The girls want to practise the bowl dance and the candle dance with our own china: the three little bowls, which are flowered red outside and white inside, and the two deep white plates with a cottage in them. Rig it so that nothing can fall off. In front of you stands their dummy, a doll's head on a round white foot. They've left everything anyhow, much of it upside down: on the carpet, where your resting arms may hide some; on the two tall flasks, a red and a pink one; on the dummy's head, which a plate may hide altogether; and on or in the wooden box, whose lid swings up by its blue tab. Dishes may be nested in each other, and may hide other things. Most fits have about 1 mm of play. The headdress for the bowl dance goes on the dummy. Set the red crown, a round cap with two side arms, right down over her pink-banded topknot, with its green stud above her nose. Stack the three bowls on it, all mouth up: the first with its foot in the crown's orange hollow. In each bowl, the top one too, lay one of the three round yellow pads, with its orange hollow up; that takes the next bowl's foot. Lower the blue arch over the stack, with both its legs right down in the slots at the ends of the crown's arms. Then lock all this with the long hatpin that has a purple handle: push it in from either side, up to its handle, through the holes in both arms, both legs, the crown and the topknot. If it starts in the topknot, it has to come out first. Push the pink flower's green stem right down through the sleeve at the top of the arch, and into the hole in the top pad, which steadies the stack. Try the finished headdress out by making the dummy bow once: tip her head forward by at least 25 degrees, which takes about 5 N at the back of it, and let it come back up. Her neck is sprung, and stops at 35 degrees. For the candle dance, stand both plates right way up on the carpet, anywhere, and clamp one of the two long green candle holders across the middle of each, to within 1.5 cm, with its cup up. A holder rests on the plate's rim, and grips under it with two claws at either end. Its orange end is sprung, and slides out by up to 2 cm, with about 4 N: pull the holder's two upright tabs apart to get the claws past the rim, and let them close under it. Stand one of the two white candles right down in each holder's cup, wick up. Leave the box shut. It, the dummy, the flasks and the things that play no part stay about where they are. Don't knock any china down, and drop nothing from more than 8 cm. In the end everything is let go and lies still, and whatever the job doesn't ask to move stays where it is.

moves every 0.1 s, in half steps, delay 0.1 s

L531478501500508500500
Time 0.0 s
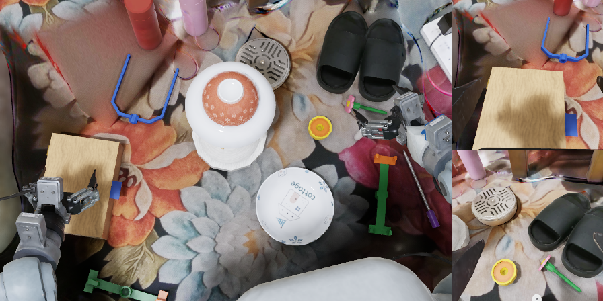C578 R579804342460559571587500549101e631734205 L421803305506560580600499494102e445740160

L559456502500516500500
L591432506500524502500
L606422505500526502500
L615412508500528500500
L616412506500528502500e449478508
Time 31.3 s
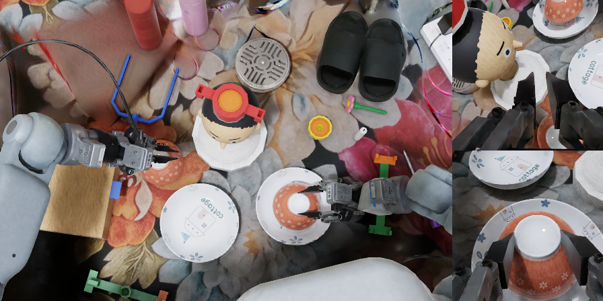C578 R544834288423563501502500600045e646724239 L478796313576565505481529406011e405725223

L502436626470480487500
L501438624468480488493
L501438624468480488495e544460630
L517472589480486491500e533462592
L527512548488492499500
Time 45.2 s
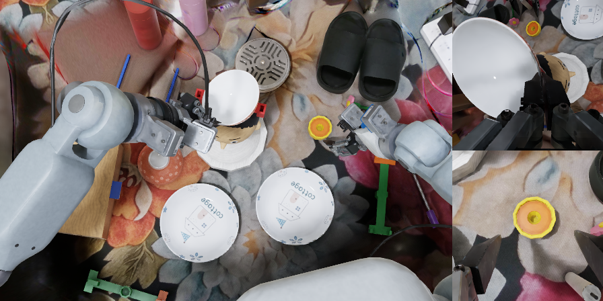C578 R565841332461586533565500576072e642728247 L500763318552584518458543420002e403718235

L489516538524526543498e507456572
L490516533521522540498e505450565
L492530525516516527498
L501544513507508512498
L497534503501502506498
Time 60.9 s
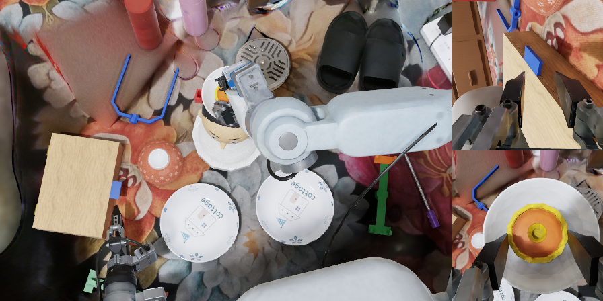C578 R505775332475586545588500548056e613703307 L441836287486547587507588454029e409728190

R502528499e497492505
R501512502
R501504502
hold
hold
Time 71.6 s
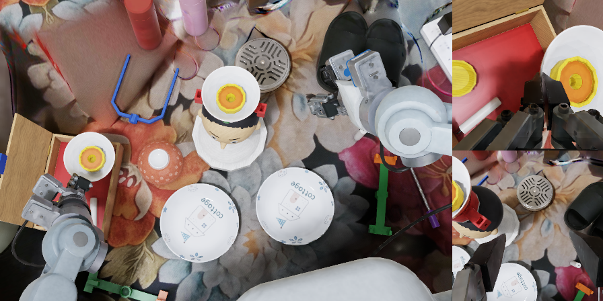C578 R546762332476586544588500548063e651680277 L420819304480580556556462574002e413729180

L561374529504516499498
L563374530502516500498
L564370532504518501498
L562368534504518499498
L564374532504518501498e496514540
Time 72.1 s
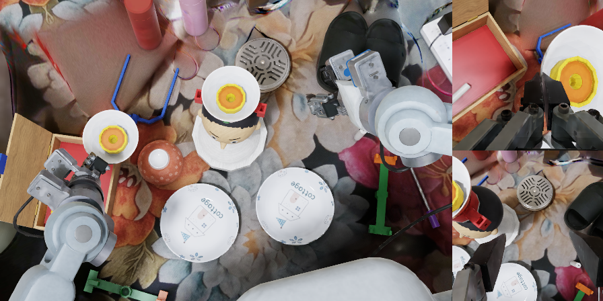C578 R546762332476586544588500548063e651680277 L435790309489580558566462565002e408725185

L565374537506518501498e501524554
L581386538504522499498
L588396542504526501498
L606422547504530499498
L615438551504532499498
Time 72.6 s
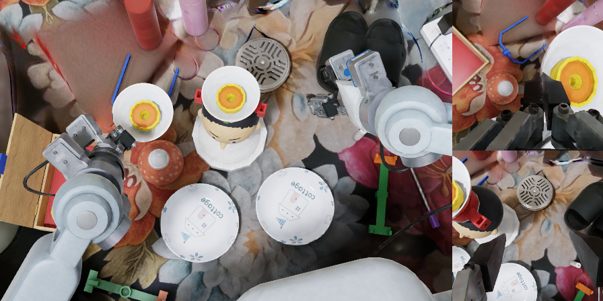C578 R546762332476586544588500548063e651680277 L455764317500580560577462551002e409731201

L620462548502532500498e514510619
L620474550502532500498e512498618
L608486545500530502498
L599488541500528502498
L561514527502518500498e500482551
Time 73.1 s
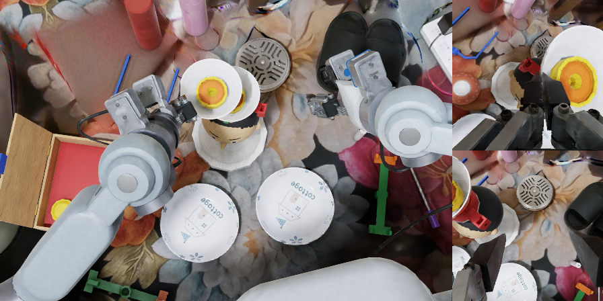C578 R546762332476586544588500548063e651680277 L484757329517579558588461528003e414735226

L531538516502508500498e479474518
L503534505
L502510500
L497496503
L497496503
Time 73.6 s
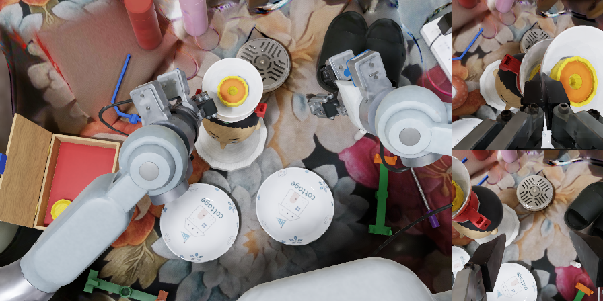C578 R546762332476586544588500548063e651680277 L491762331520579557590461522002e414733232

L497496503
L497496503
L498498501
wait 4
L500512502496500501498
L499526504491500502498
L499530504493500502498e491484518
L500526502e485478513
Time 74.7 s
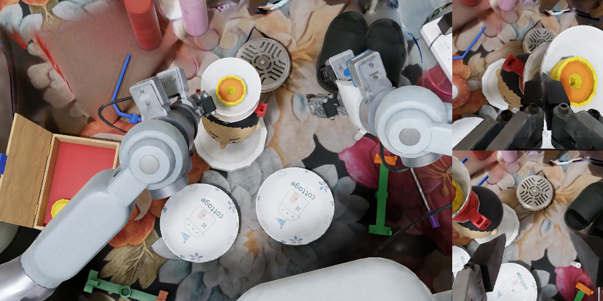C578 R546762332476586544588500548063e651680277 L491764332520581556590462523002e414733233

L498514500
L500506498
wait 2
L498504500
L498506500
L500510500
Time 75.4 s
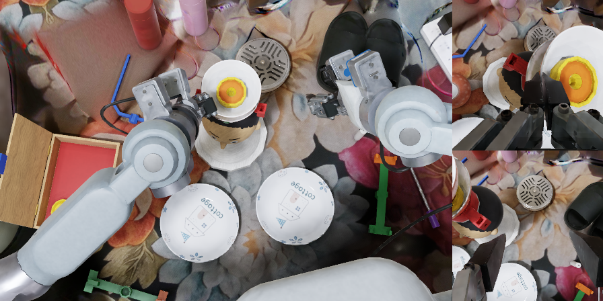C578 R546762332476586544588500548063e651680277 L491767332519581555590463523002e412730234

L500512498e488484507
L500512498e485480509
L498508500
L500504500
L500504498
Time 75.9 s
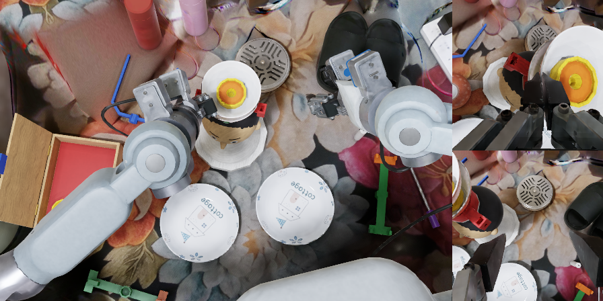C578 R546762332476586544588500548063e651680277 L491768332519581555590463523002e410728235

hold
hold
L498504500
L498508500
L498506500
L500506498
L500504498
L500504498
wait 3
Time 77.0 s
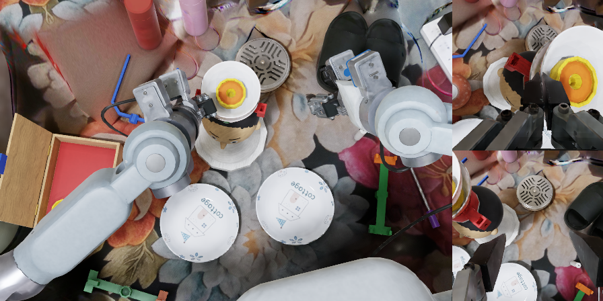C578 R546762332476586544588500548063e651680277 L491769332519581555590463523002e410728235

L500500500498500500514
L500500500500500500513
L495478486500500500510
L490456473
L489446470e470462497
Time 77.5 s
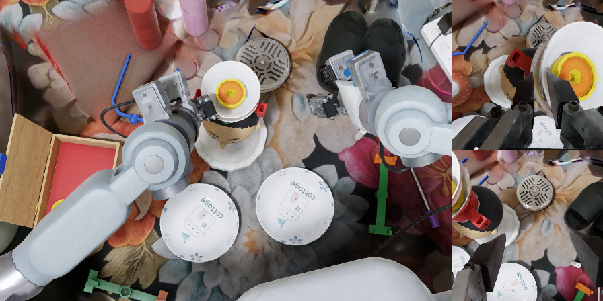C578 R546762332476586544588500548063e651680277 L490767330519582554590463524014e409727234

L490446473e467458500
L492468482
L499488494
hold
hold
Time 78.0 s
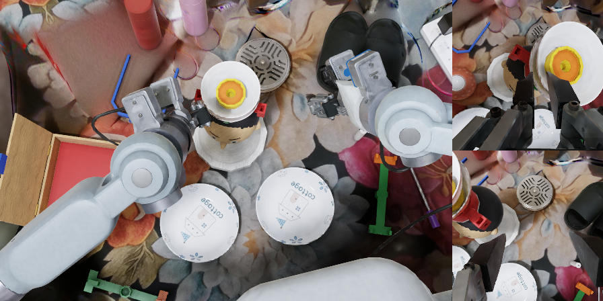C578 R546762332476586544588500548063e651680277 L488759326519581555590463523014e404721233

L488486481500502502500
L478470464499502504500
L467520467502508511511
L463580474502512515511e475480451
L458626463494512517515e480488446
L457626465494512517510
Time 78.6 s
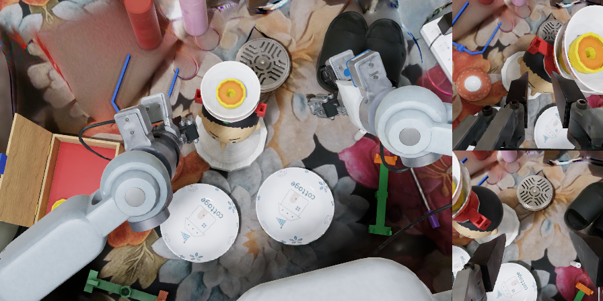C578 R546762332476586544588500548063e651680277 L482766320516582555594470517024e400717225

L456624469496510517513
L457626467496510517509
L459628465494512517513
L457626467494512517510
L452626468496510517514
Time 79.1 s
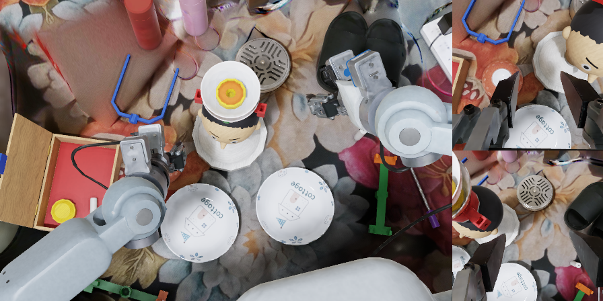C578 R546762332476586544588500548063e651680277 L472796314509584553599485507043e399718216

L453626466496510517509e512524476
L456626469494510515513e517530480
L460624472494508515509
L469600492497504512506
L488578505
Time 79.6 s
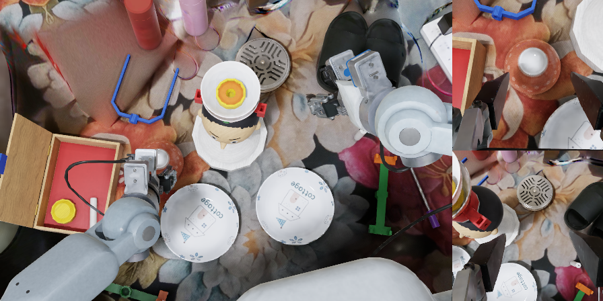C578 R546762332476586544588500548063e651680277 L461825309502586551600499498060e402723213

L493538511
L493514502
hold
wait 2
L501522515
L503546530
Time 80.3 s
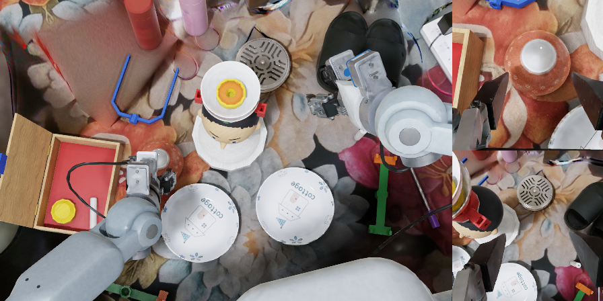C578 R546762332476586544588500548063e651680277 L461833311501586551600500498061e405727215

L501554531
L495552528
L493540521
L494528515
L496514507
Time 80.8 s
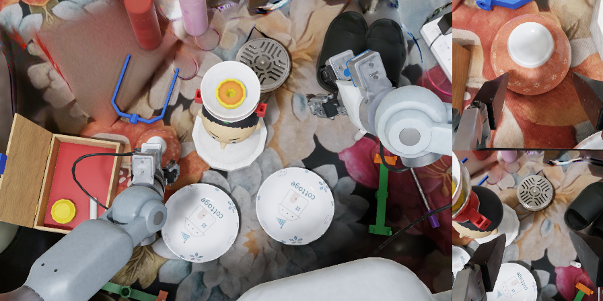C578 R546762332476586544588500548063e651680277 L461844317501586550600500498061e410732220

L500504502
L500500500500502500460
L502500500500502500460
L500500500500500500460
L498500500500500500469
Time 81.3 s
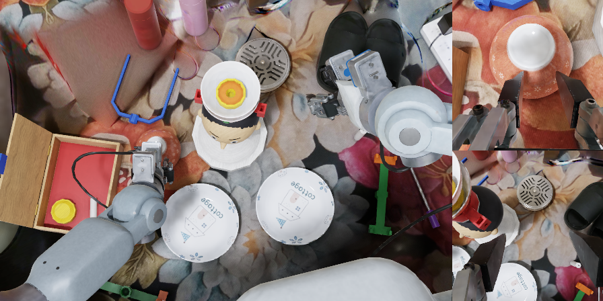C578 R546762332476586544588500548063e651680277 L461845318502586551600500497026e411733221

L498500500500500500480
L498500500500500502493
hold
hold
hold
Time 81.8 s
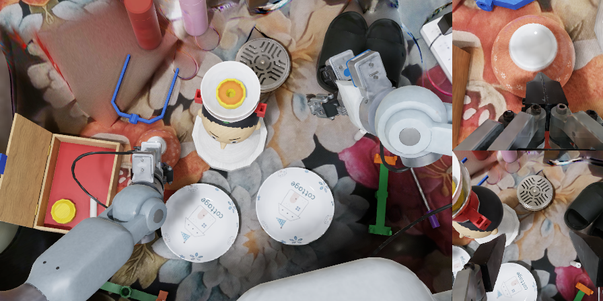C578 R546762332476586544588500548063e651680277 L461845318501586551600500498000e411733221

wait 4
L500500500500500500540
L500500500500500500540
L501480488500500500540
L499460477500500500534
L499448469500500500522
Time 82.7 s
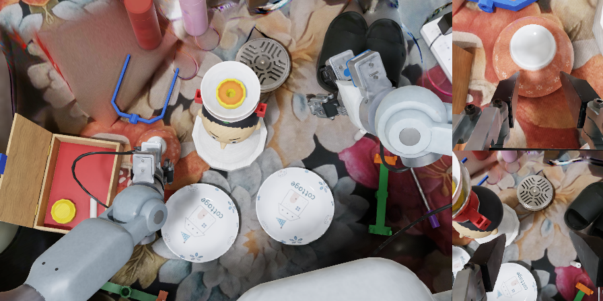C578 R546762332476586544588500548063e651680277 L461842317500586551600501497045e410732220

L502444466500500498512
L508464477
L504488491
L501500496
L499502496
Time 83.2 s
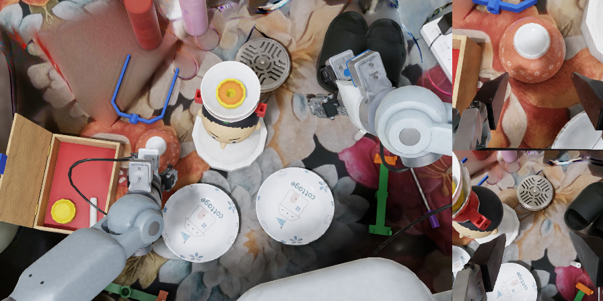C578 R546762332476586544588500548063e651680277 L461833312501586551600501497061e405727216

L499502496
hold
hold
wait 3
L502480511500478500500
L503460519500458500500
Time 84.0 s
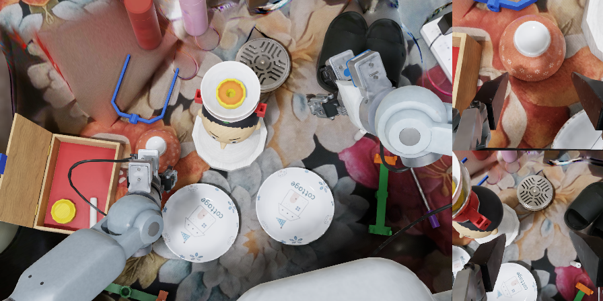C578 R546762332476586544588500548063e651680277 L460833312499586550600501501061e406728216

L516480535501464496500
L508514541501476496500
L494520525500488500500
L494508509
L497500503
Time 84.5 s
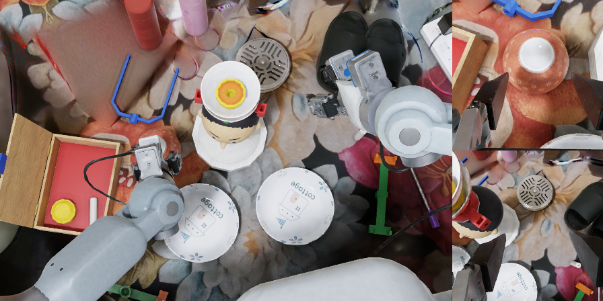C578 R546762332476586544588500548063e651680277 L461832317489587549597500523061e413735219

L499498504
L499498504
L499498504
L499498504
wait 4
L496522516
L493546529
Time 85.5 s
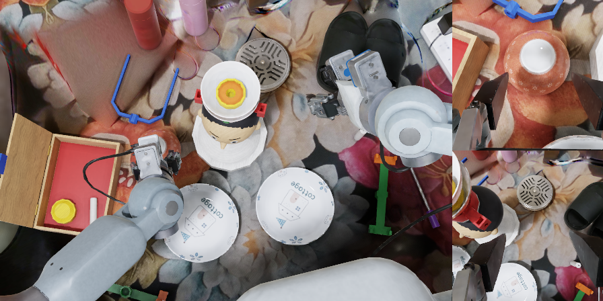C578 R546762332476586544588500548063e651680277 L461833318489586549597500523061e413736220

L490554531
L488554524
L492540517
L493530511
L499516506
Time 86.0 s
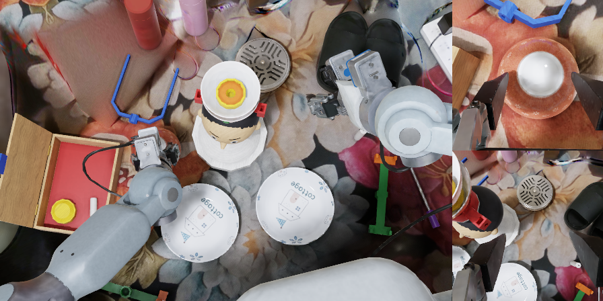C578 R546762332476586544588500548063e651680277 L459843325489586549597500523061e418739224

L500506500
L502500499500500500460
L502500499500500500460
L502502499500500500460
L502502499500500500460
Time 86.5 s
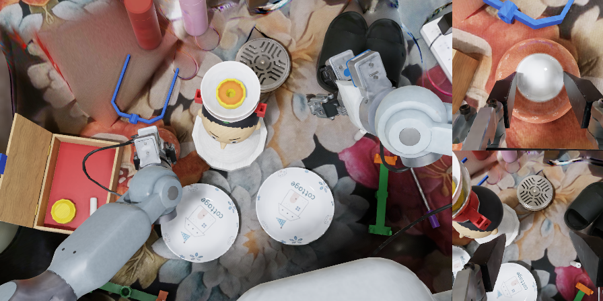C578 R546762332476586544588500548063e651680277 L458844325488586549597500524045e418739225

L504502499500500500460
L503502497500500500460
L503502497
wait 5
R483510484503488513495 L505470495501500494490
R467518467507474529500 L508440492504498491490
R461534441506464541490 L513428489513494472490
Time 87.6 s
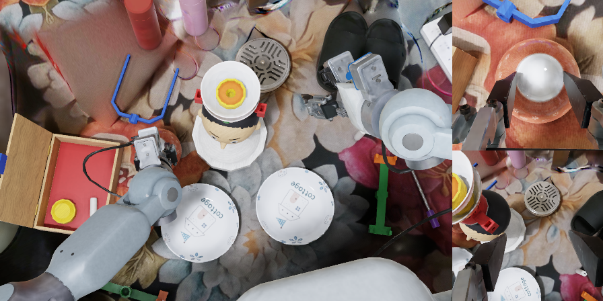C578 R543762331466582545584505554061e653680274 L459841324490586550597498524045e416738222

R453540431509460547493 L525430481519492455490
R456546427508458549489 L521434466519490449490
R457548430509458547492 L527430467522490446490
R461550439509460547488 L526426469524490444490e470456410
R459550441511458548491 L523430464522488446490e479462417
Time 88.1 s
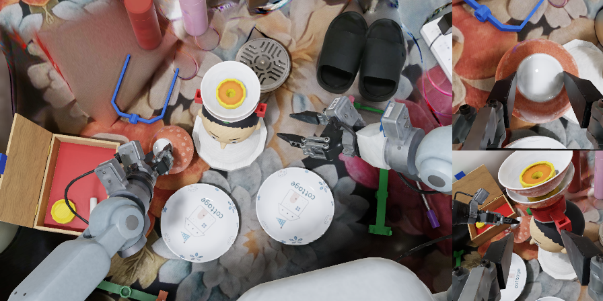C578 R528768314419550530548528583046e657680264 L465824318520574564584454527045e405727205

R460552443513458548488 L521432464522488446490
R460554445511458546492 L523432466522488446490
R455554448512460544488 L521434466520488445490
R448548450514460545491e415642535 L521434466522488446490
R444538470510476527494e439614506 L516436467521488448490
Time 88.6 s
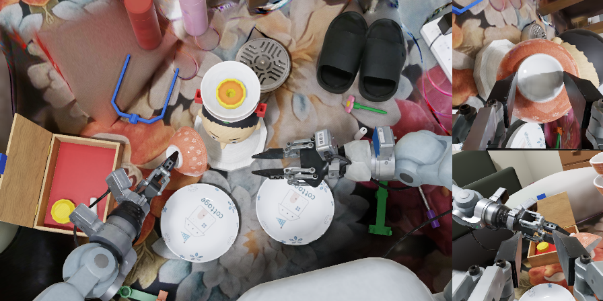C578 R513776297400504494496528596029e644701280 L473806310543542580546414520045e402720189

R443526498504496509500 L517438465520488445490
R467506502 L518436467522488446490e535526457
R490500500 L521438466522490446490e543536457
Re508516475 L512452474517490457490
Re510520469 L506466483512492468490
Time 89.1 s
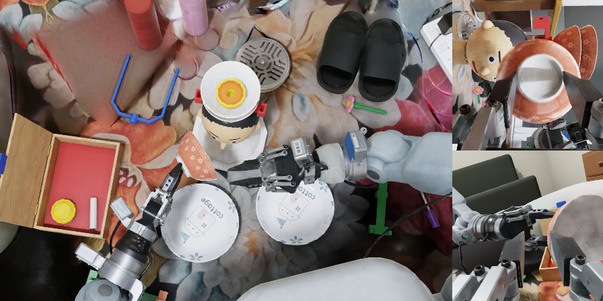C578 R504780294401496487487524596026e636716281 L480789302546502589498400503044e409724180

L502480492506496483490
L498494500
L495496503
L495496503
L495496503
L495496503
L498496501
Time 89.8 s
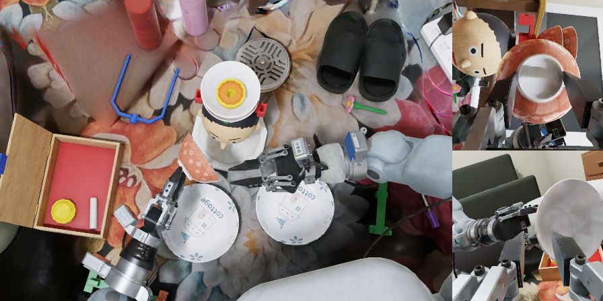C578 R504780294401496488487524596026e636718277 L481786300544494590488401499044e412726178

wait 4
R470502497500502500500
R442502492502504500500
R441496488
R461496490e486532482
R482498498e495524478
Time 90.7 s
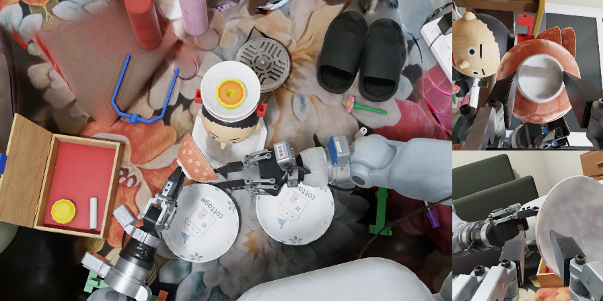C578 R496781293401497489489523597026e633721278 L480786300544494590488401499044e411726178

R493496502
R498496501500500502474
R499498498500500502474
R498500500500500500484
hold
